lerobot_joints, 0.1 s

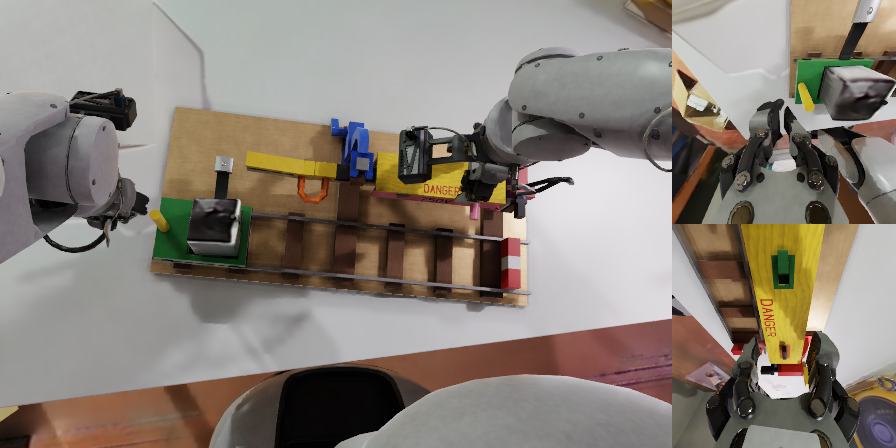R joints 38 -89 -65 -93 17 -19 30, 403 -100 133, 1 3 -100, 100 -9 1, 68. L joints -47 -29 72 -110 -27 19 -41, 345 369 150, 7 -1 -100, -11 -99 1, 0. Camera 155 195 868, 23 -14 -96, -3 -99 14
{"right_j1.pos": 37.5, "right_j2.pos": -89.0, "right_j3.pos": -65.0, "right_j4.pos": -92.7, "right_j5.pos": 17.3, "right_j6.pos": -19.4, "right_j7.pos": 30.1, "right_grip.pos": 56, "left_j1.pos": -47.5, "left_j2.pos": -28.6, "left_j3.pos": 72.4, "left_j4.pos": -109.8, "left_j5.pos": -26.8, "left_j6.pos": 18.9, "left_j7.pos": -40.6, "left_grip.pos": 0}

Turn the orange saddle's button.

{"right_j1.pos": 38.7, "right_j2.pos": -88.0, "right_j3.pos": -66.0, "right_j4.pos": -93.9, "right_j5.pos": 16.4, "right_j6.pos": -19.8, "right_j7.pos": 30.2, "right_grip.pos": 36, "left_j1.pos": -47.5, "left_j2.pos": -28.6, "left_j3.pos": 72.4, "left_j4.pos": -109.8, "left_j5.pos": -26.8, "left_j6.pos": 18.9, "left_j7.pos": -40.6, "left_grip.pos": 0}
